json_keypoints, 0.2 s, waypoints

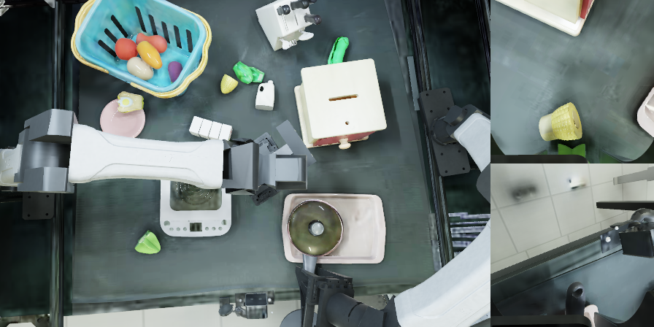R -269 -115 33, 12 43 -90, 23 87 44, 56. L -61 -13 20, 12 -25 -96, -89 -45 0, 62. Camera -114 4 721, 13 -1 -99, -11 -99 -1
{"right": {"points": [-283.4, -166.0, 140.5, -278.2, -147.5, 16.1, -260.6, -81.7, 49.9]}, "left": {"points": [-75.5, 17.1, 135.6, -97.0, -31.7, 20.6, -24.0, 5.2, 20.4]}}

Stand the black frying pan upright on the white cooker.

{"right": {"points": [-283.4, -166.0, 140.5, -278.2, -147.4, 16.1, -260.7, -81.7, 49.8]}, "left": {"points": [-75.5, 17.1, 135.6, -96.2, -31.3, 20.6, -24.9, 4.7, 20.4]}}
